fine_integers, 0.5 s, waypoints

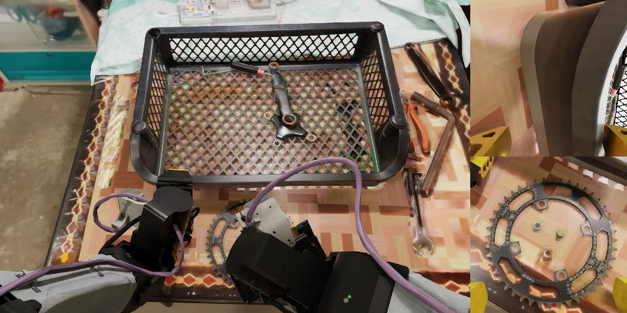R 156 -19 113, 50 28 -82, 50 -86 1, 79. L 285 135 45, 83 -3 -56, 56 -5 83, 56. Camera -1 -2 705, 48 5 -88, 2 -100 -4
15564,-1937,11271,-27648,-7529,-8713,7924,28528,13475,4455,16847,15791,8608,5576

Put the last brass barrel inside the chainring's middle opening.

15619,-1909,11239,-27680,-7584,-8721,8037,25137,14078,10846,16499,16269,8667,5616
